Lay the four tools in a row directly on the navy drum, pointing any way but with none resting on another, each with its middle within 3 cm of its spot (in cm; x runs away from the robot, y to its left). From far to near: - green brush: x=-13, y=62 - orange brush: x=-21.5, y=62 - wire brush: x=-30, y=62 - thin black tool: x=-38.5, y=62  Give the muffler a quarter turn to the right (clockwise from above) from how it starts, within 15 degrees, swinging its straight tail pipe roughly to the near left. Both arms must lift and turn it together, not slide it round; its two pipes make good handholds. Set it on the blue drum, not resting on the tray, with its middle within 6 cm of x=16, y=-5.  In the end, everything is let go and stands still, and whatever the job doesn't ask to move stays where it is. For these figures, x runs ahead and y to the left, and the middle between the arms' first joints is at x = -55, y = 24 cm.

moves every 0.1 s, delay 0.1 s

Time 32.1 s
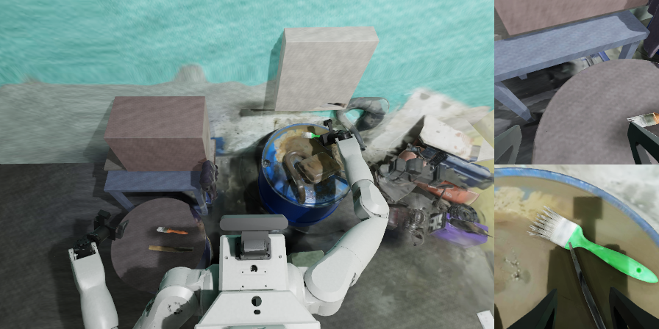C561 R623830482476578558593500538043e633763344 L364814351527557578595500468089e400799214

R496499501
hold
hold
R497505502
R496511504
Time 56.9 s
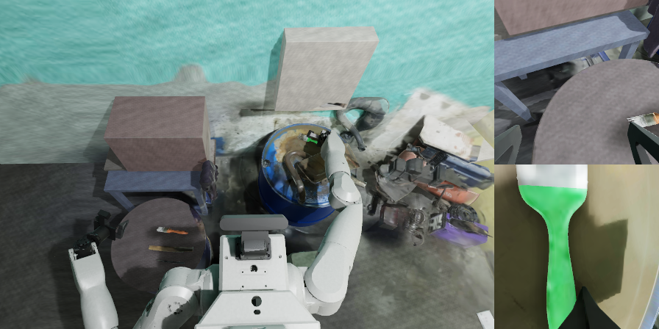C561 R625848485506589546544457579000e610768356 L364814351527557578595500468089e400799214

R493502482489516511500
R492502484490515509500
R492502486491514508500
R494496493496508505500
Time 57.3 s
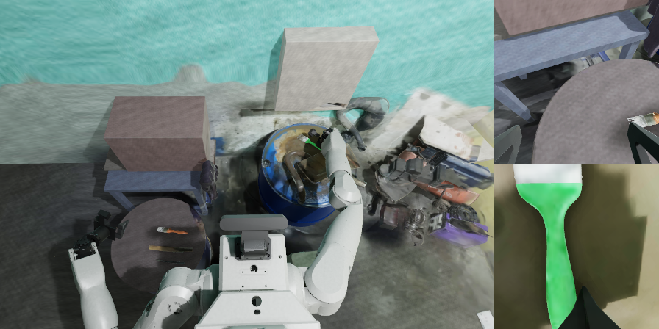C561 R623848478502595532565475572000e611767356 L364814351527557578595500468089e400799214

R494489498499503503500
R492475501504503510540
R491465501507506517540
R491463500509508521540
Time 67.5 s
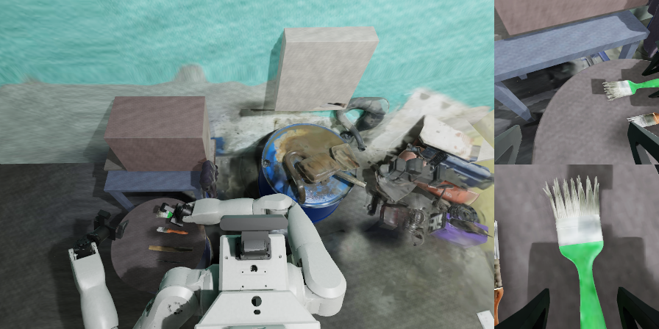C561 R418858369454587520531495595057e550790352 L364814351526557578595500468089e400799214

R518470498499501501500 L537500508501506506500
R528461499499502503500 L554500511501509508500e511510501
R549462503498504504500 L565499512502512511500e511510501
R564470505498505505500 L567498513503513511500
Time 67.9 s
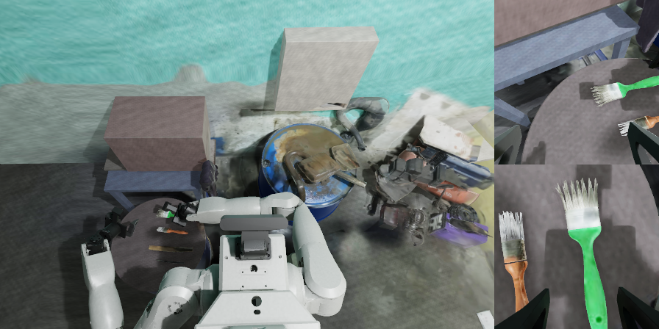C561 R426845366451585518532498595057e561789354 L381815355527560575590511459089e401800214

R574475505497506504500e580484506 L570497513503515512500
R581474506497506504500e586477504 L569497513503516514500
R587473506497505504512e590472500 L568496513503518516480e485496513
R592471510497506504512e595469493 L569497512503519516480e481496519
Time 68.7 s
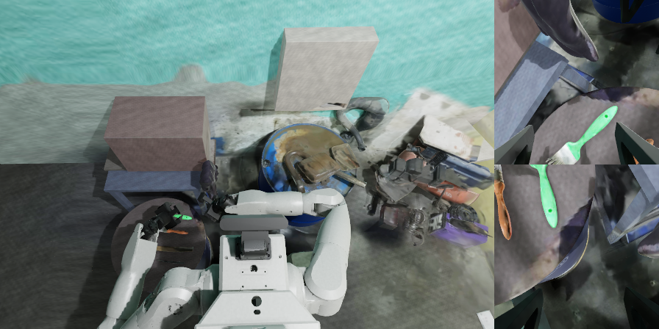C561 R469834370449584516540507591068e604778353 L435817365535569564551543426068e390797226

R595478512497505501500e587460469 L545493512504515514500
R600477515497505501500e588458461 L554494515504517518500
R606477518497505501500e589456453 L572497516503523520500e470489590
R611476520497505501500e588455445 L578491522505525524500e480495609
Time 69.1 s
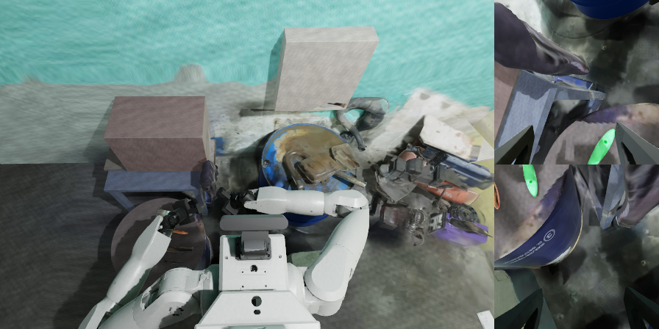C561 R490829374448584515543511590068e624770347 L452818367536573558531549419068e381795241

R617475523497505501500e587453438 L587491528506528528500e496505628
R622475525497505501500e584452432 L604494529506532532500e514515646
R627473527497505501500e580452426 L619495533506535536500e533522663
R631472530497506501500e574453423 L633494540508539540500e553526680
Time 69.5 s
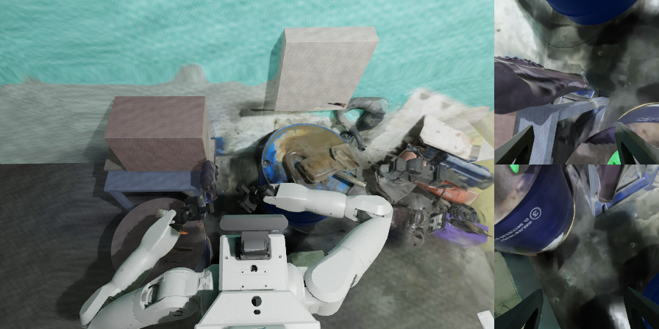C561 R512826379447584513545515588068e641761336 L462817370536575555517553417068e380797254

R634471532496506501500e568454421 L648494545509542544500e573527695
R637471533496506501500e561456422 L663494551509545548500e594526709
R638471534496506501500e553459424 L679493555510548551500e612520721
R639472536496506501500e545463429 L693492561512551554500e630511732
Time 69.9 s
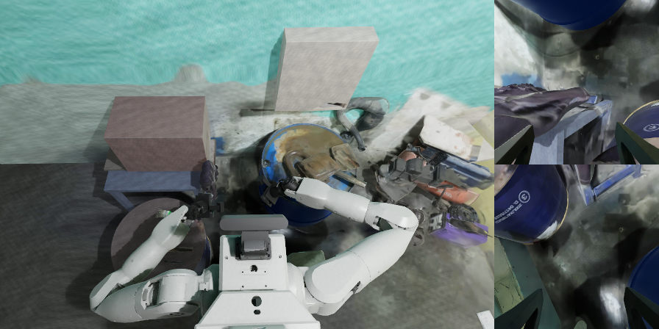C561 R537820385446583511546519587068e655752321 L473819374535578551503554416068e383801267

R637473536496506501500e537468436 L707492566513554557500e648501740
R605479527497506500500e525477452 L695491562513552555500e640494728
R597482526497506500500e518482462 L708491567514554558500e658484734
R556490516499504500500 L696489563514552555500e650478721
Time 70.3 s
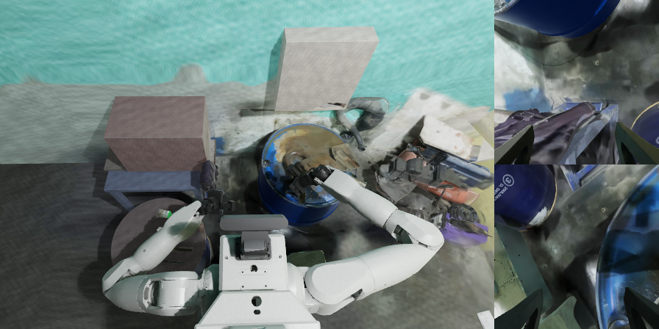C561 R574813395445583509551524583068e664745307 L485820378534581548490554416068e390805282

R543493516500503500500 L708490568516554558500e667468723
R519494507 L695489564516551555500e659463710
R539494515499502500500 L706489568517553557500e675453709
R531496512 L692489563517550555500e666449694
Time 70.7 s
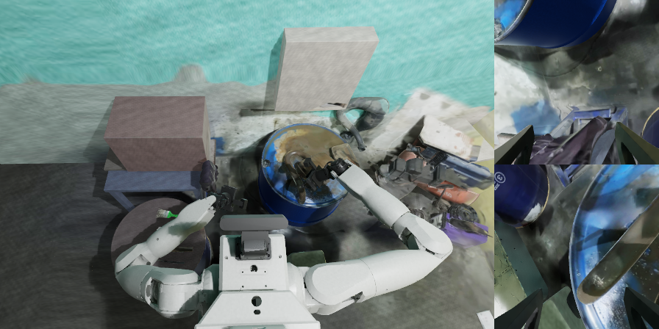C561 R586811400445583508552526582068e667742303 L499821383533584544476552418068e398807298

R544495516499503500500 L702489568518552556500e682440691
R555496518497503501500 L712490572519554558500e698432684
R542497515498503501500 L696490567518550555500e686431668
R547497518499504500500 L705490571519552556500e701423659
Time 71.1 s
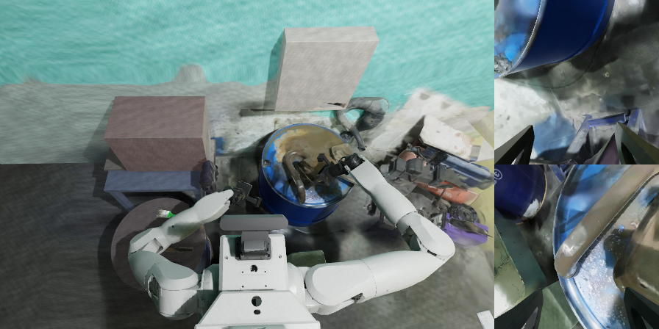C561 R606810407446583509556528578068e667741302 L515822388530586541459550424068e409805316

R550499515497502502500 L708491573520552555500e710418646
R540501516498503500500 L689490566519548551500e695420629
R544502517498504499500 L690490567519548551500e702416614
R548506515495503502500 L678489563519544547500e692418597
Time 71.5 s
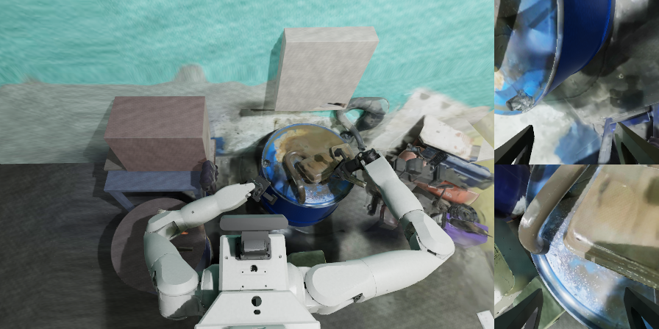C561 R621810411443582506557535575068e666741304 L536824396524589538439544434068e426800334

R565512522494505501500e489513524 L665489558518540544500e681420581
R564518519494506500500e487517527 L642488550517535539500e659426566
R555525515492506501500 L620488542515530534500e637432553
R537531507492504501500 L600486534514525529500e615439542
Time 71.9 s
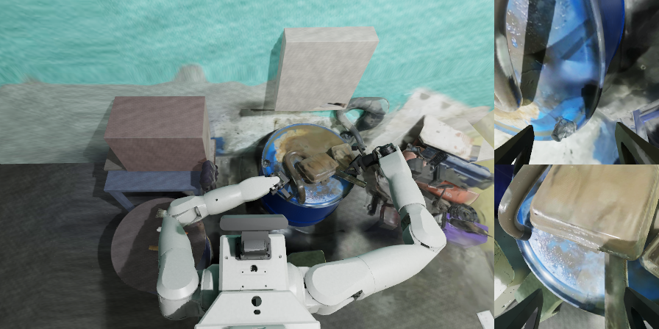C561 R647813419442581504562541567068e663745311 L557825404516591540421536449068e447791348

R522524506495502500500 L580485527512520524500e593446533
R506510505 L560485521510515518500e571456524
R499504504 L541486515508510512500e549468515
R497500502 L523488509505505506500e527482508
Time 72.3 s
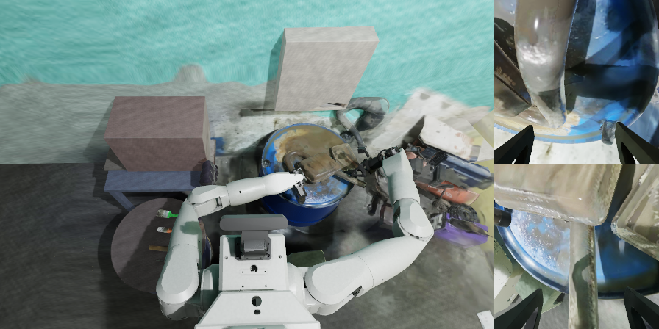C561 R653821419442582500564545563068e659748317 L575823411505589546409523466068e465781356

R498500502 L508494503
R498500502 L497502502
R498500502 L495504502
R498500501 L496503501
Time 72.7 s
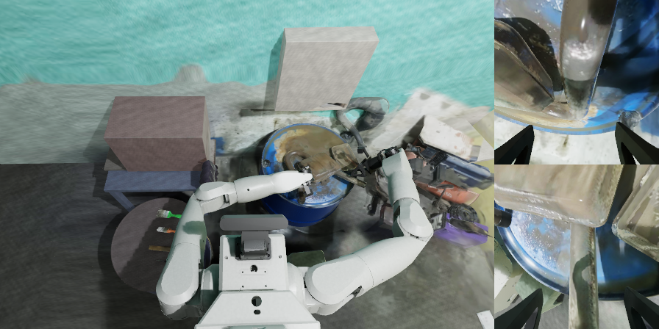C561 R653821419442582500564545563068e659748317 L578820411506588547408523468068e471778358

R498499501 L497502501
R498499501 L498501501
R498500502
R498500502
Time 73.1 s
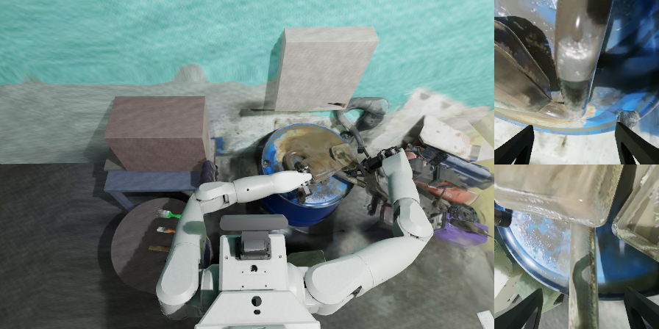C561 R653821419442582500564545563068e659749317 L577820412505588547408522468068e470778358

R498500501
R498500501
hold
R498499502
R494507501 L501508502
R490515501 L502517506
R483527499 L504530510
R476537497 L505539511
R477534496 L507532507
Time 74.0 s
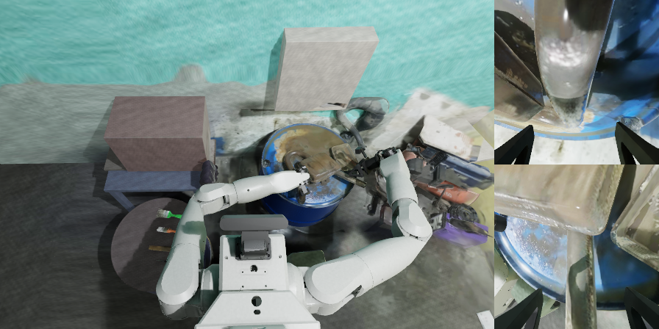C561 R649827420443582503564543564068e659750317 L576831417504588548408522467068e471780356

R482526496 L507523503
R491512499 L506509501
R497505500 L505501499
R499501502 L504497499
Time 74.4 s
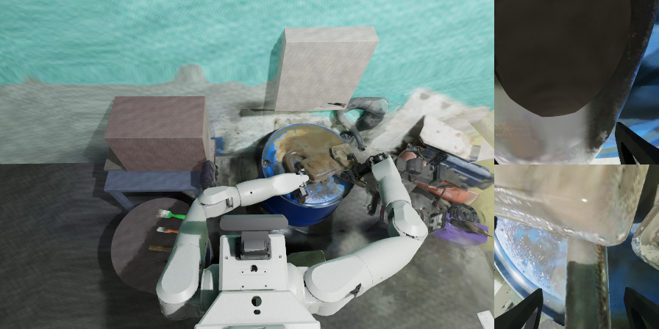C561 R645835418442582500563545563068e658753318 L577838417504588547408521467068e474783354

L504498499
R498500501 L503497500
R498500501 L504497499
L504497499
L503497499
L503498500
L504497500
L504497499
L503498499
L504497499
R499500501500500500460 L504497499500500500460
R499500500500500500460 L504497499500500500460
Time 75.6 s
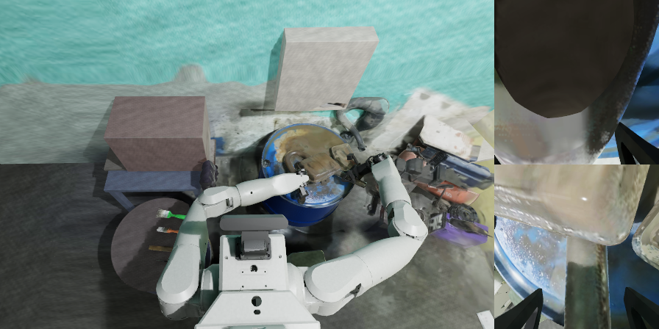C561 R644835418442582500563544564056e658753318 L577838417504588547408521467056e474783354

R499501500500500500460 L504497499500501499460
R500501500500500500464 L499499498499500501464
R501500500500501500468 L500499499499500501464
R500500500500500500468 L500498499499500501464
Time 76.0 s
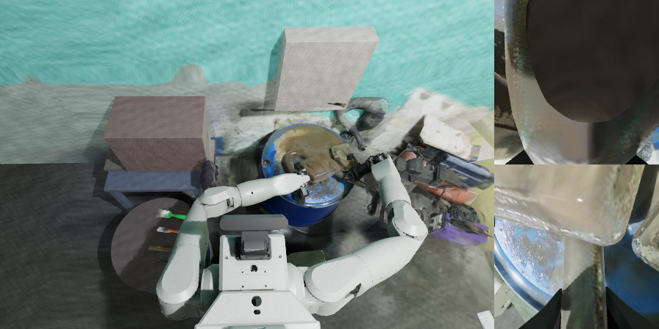C561 R644835418443582500563544564033e657753318 L578837418505588547408523468037e475783354

R500500500500500500468 L501498498
R502495503 L501494502
R502490506 L502489505
R502487509 L501486508501500501490
R502483512502500500490 L502484510
R502476514504500501490 L502477512504499500490
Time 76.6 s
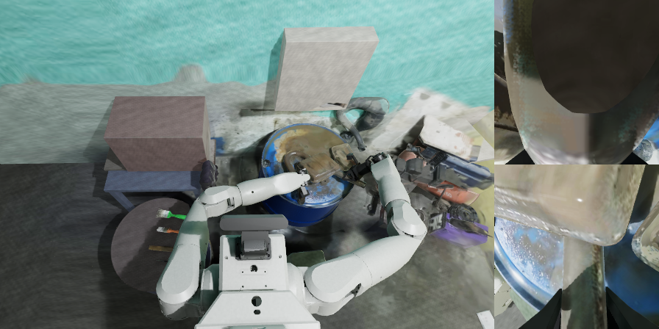C561 R644836418443582498563545564033e657753318 L578837418504589546408521468037e475782355

R502470515506501501490 L503470514505499500490
R502454512509502501490 L502455514508501500490
R502439508512504501490 L502439514512502499490
R498438497511511502490 L499435521512510497490
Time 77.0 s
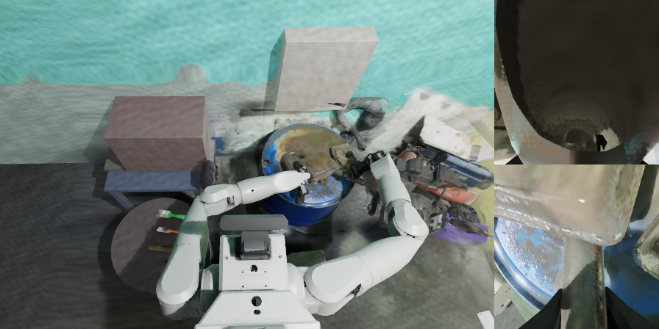C561 R642829419445583503564541565033e660750314 L575832418501588547407518468036e472779357

R491445488510517502490 L496440530512518496490
R487461482507519502490 L495452532509520496490
R482471481506518503490e517484450 L494461528507518497490
R485478483504515503490 L496468524505515498490
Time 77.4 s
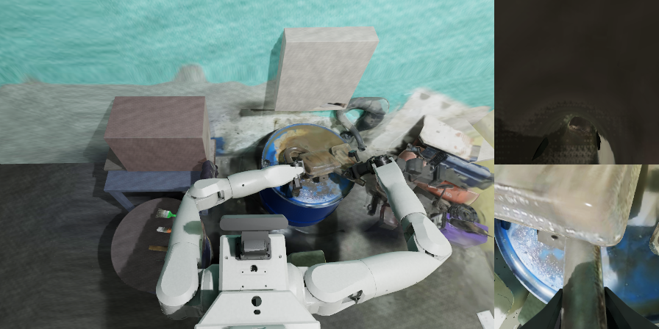C561 R636819412448583520578538549032e668744298 L571822426514585550402521493037e463774360

R488481487504512502490 L499471521505513497490
R489481492505511502490 L501471522505511497490
R488479495506511501490 L502469524506511497490
R488478497506511501490 L502467526506511497490
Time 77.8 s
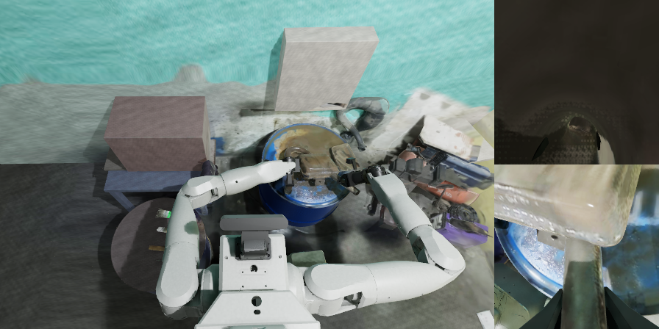C561 R630820404451583527585539535032e671740287 L568823429522586545402520509037e457771362

R488478498507511501490 L502467526506511496490
R487479499507511501490 L502467526506511496490
R487480500507511501490 L504467525506511496490
R486481500506511501490 L505468524505511496490
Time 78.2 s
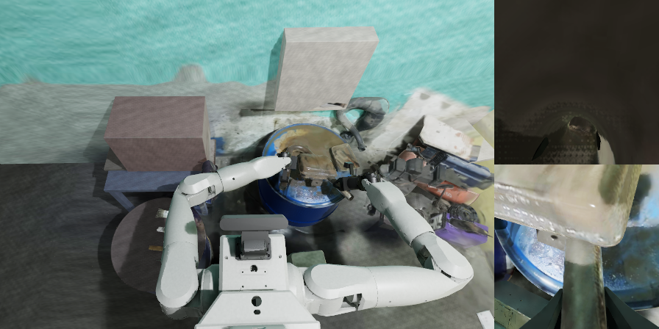C561 R624819399457583535590538521032e672737281 L567823433529586542405520524037e455768363

R485481500506511502490 L506468524505511496490
R484481500506512502490 L506467524505512496490
R482480501507513501490 L506467525505513496490
R478481500507516501490 L507467526505515496490
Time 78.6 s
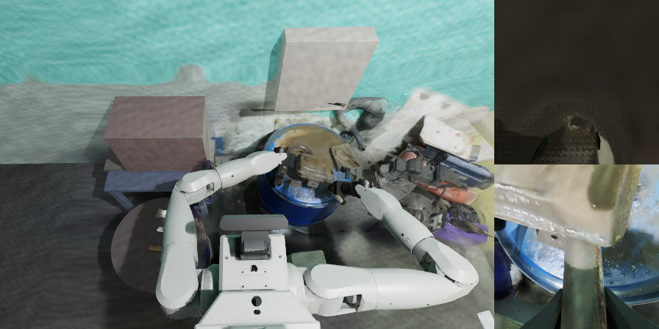C561 R616819394463583542592538506032e673735277 L566823438536586536411520541037e454764364

R474482499507518501490 L508467528504517496490
R475482501507517501490 L510468526504516496490
R477482503507515500490 L512468524504514496490
R480483506507512500490 L512469524504511496490
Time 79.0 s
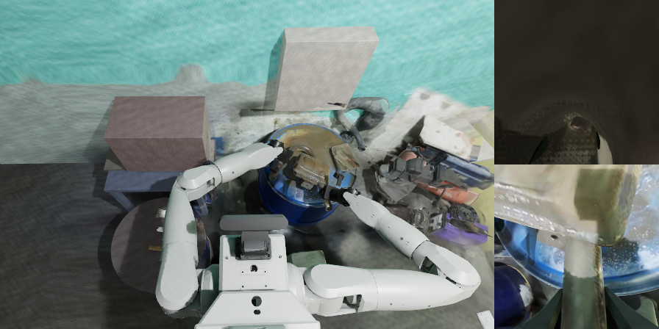C561 R605820388474583550591538485032e673735276 L567823442544586526423521561037e455759366

R481485509507512500490 L511469522504511496490
R482488510507511499490 L512472521503510496490
R483490511507512499490 L513474520503510495490
R488498511506509501490 L513483518503507497490
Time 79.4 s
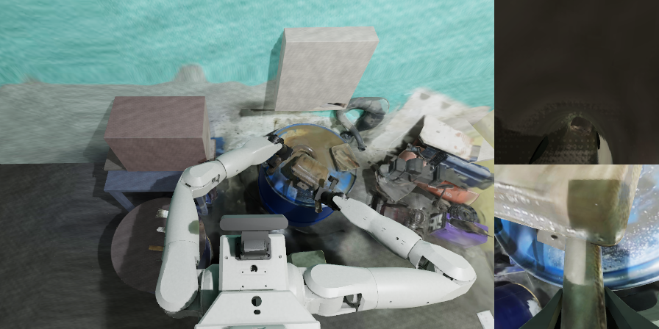C561 R597821387481582554587539470032e673738279 L568824446547586519434520572037e461755367

R492506512505506502490 L512491516502505499490
R498512513504503503490 L511498514501501500490
R502515513504502503490 L510501513501499500490e523510495
R500512510503500504490 L509500509500499500490e518513494
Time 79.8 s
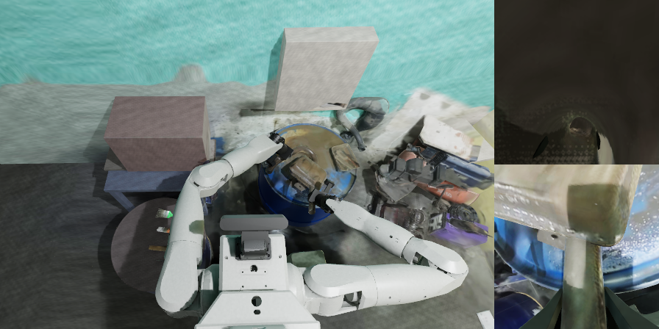C561 R595828389482581556584542466032e672742283 L569828450544588518437516576037e468756367

R500511505501500503490 L507506503
R499510501500500504490 L505508499498499499490
R497509500500501504490 L504506498498499500490
R497509498501501504490 L501508497499499501490
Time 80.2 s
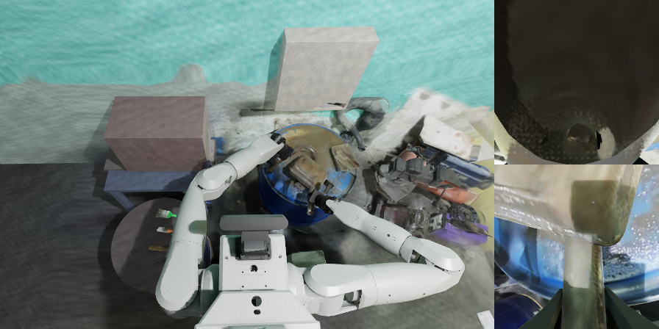C561 R595834389479580556584544467033e671743285 L569833450543589517436517575037e471759366

R497508497501501503490 L500508497499500501490
R498508497501501503516 L500508496499500500514
R498508498500502502516 L500509497500499500513e499513496
R498505499501501502536 L500506498500499500533e499512496
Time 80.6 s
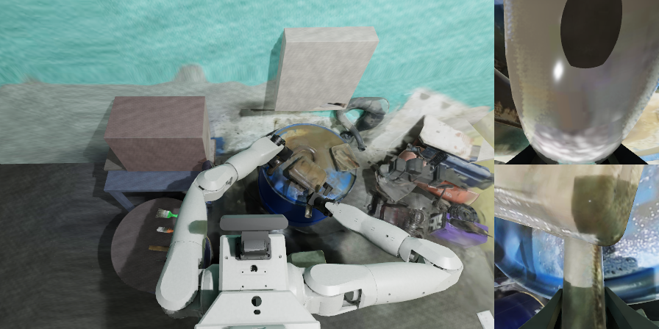C561 R594836389477579557581548467044e671744285 L569834450542589517435516574045e472761365

R498503499500500500525e499506498 L502506495499500499524
R499501499500500500514e499505497 L499504497499500500513
R500504497
R500508493 L501498500
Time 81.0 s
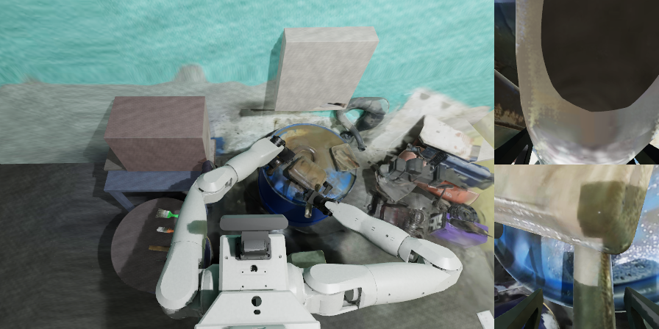C561 R593834390477578559581549467068e671745285 L569836449543589517435518574068e472763364

R500507494 L502498500
R499502498 L502498500
L502499500
L502499499
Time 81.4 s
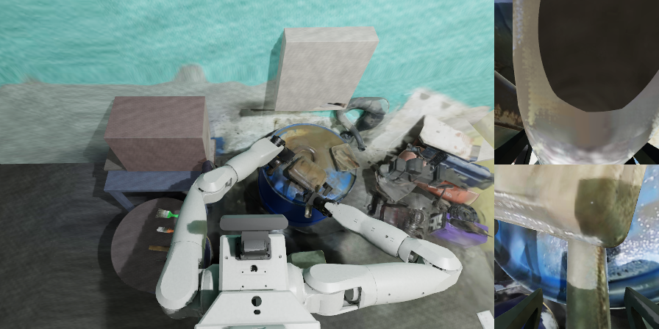C561 R593836388477578558581548467068e671744284 L569836449543589517435518574068e471763364

L502499498
L502499499
hold
hold
L502499499
L502499499
L502499499
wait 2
R503492496 L498491499
R506485492 L495483498
R516470489501497498500 L489469495500499498500
R525459488503494496500 L483455496502497496500
R539453500508486490500 L486458479502493489500
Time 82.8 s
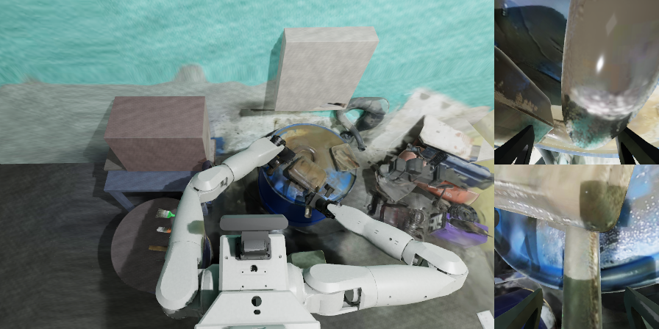C561 R597829383476579556584546470068e672739278 L568826445545588518435518574068e462763365

R548451514512478485500 L490468466502489484500e433512495
R549458527513474483500 L499485441497485485500e443522488
R547463535513473482500 L503498424493484491500e458528484
R536472544511472481500 L510499418489483495500e478532484
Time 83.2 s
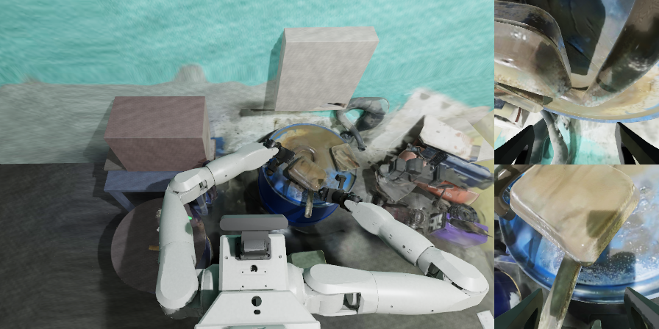C561 R613813392471575560595528512068e674731272 L565817432552581528425527560068e446767363

R526476550509471481500 L518498415486485498500
R513482558507473483500 L521501418486487500500
R504487560506474485500 L522503423488488500500
R496493560505475486500 L523506426490488500500
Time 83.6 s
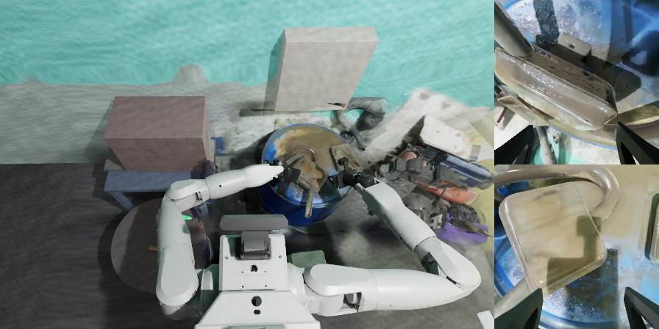C561 R621805412467576556586501550068e672737282 L572816402547585526414536537068e444777357

R491497559504476486500 L524508424490489499500
R484502561503474484500e478538564 L523508430492490498500
R481504559503475485500e474536564 L521508436493491497500e520533479
R482507546501480488500e477527552 L513505462496495498500e513522485
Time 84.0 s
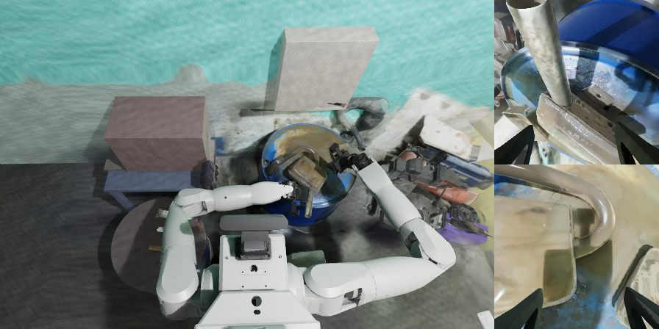C561 R618803432466580550566482573068e666747301 L580819377544586524410540519068e450786353

R480515543500479488500e474523553 L509505473497497499500
R480514534500482490500 L504501490
R478512536501481490500 L504499491499497499500
R483505531502484492500 L503499492
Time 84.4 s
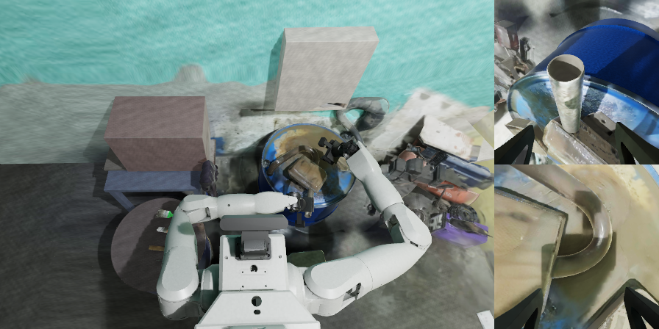C561 R612813444468586540541475588068e657755318 L583821370544587523410541515068e453792349

R482507534502483491500 L502499495
R483509526501485492500 L502499497
R480514529500483490500
R481512524500485492500
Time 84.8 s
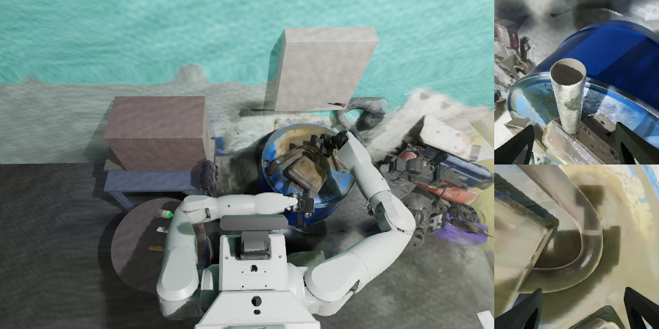C561 R606817455470589535517469593068e648757331 L583821368544587523410542514068e453792349

R477519526500483490500
R482511519500487493500
R480512522500485492500
R485510515500488494500
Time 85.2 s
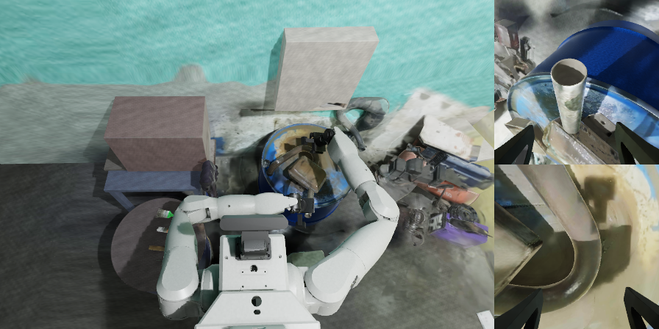C561 R599824462474592529493468595068e637759341 L584821368544587523410542514068e453792349

R488510515500491494500
R485510512499491495500
R494505509500494496500
R495499504
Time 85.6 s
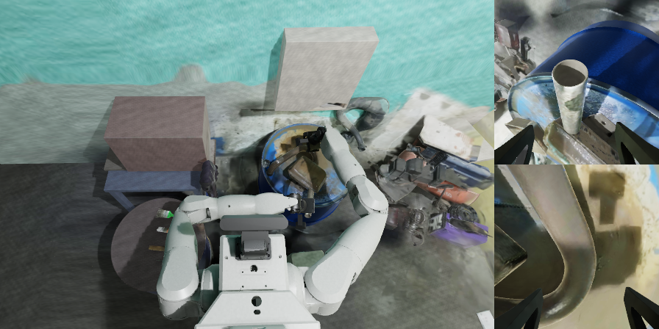C561 R595830467479594526480469593068e631759347 L584821368544587523410542514068e453792349

R499496501
R503496500e500503499
R504497500
R503498500
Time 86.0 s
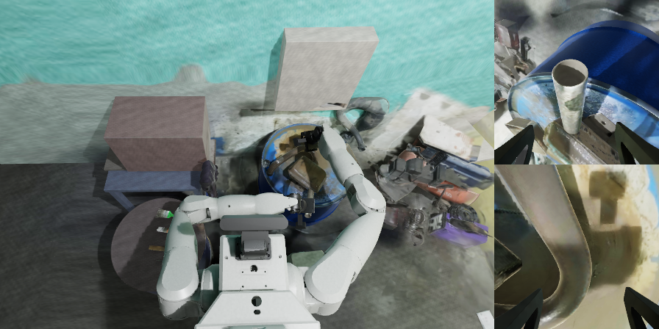C561 R593827468478593528479468592068e629760348 L584821368544587523410542514068e453792349

R503501499
R502501498
R502501498
R502501499
R503501499
R502500499
R502500498
R502500498
R502500499
R502500499
R502509498 L506507503
R501518497 L512514506
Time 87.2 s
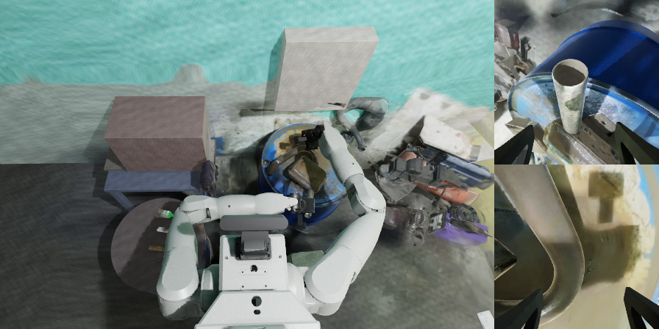C561 R593827468478593528479468592068e629761348 L584821368544587523410542514068e455793349

R499533498 L519526508
R496543500 L522535509
R492538503 L517534505
R491527503 L512526502
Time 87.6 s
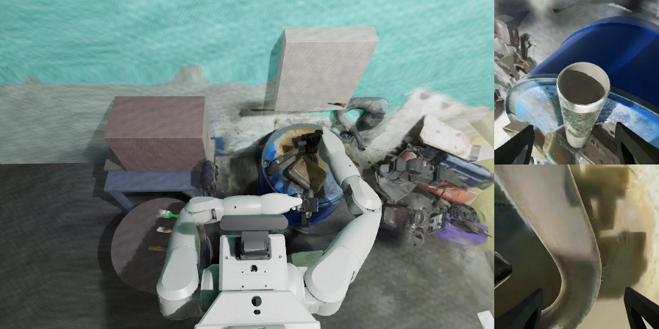C561 R594841468479594527480469593068e626764349 L591831372544586524410542513068e459794347

R495511504 L506512502
R497505501 L503504501
hold
L499502501
